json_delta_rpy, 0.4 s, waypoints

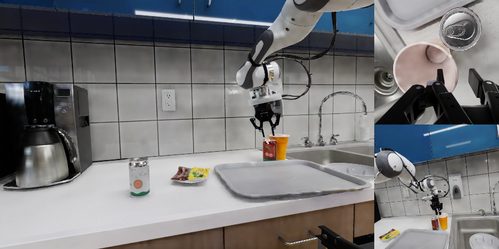R 687 -139 125, -12 -15 -98, 50 85 -19, 39. Camera -71 427 234, 97 -22 -6, -22 -97 -3

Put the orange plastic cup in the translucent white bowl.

{"arm": {"position": {"x": -1.6, "y": -2.9, "z": -19.5}, "rotation": {"roll": -0.1, "pitch": -1.4, "yaw": 0.4}}}
